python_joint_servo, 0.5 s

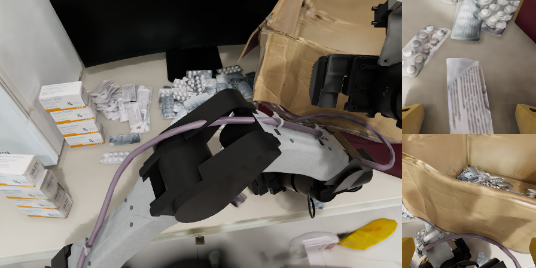R joints 23 51 64 -48 19 13, 269 -173 309, 84 2 -55, 1 -100 -1, 94. L joints -61 138 100 -62 -48 -102, 309 -77 18, 60 45 -66, 60 -80 0, 77. Camera -57 -6 573, 62 12 -78, 14 -99 -5
right.servo_j([0.405, 0.894, 1.120, -0.841, 0.325, 0.225])
right.gripper.move(0.094)
left.servo_j([-1.072, 2.401, 1.750, -1.082, -0.832, -1.787])
left.gripper.move(0.077)

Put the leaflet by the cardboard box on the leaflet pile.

left.servo_j([-1.069, 2.403, 1.753, -1.080, -0.850, -1.784])
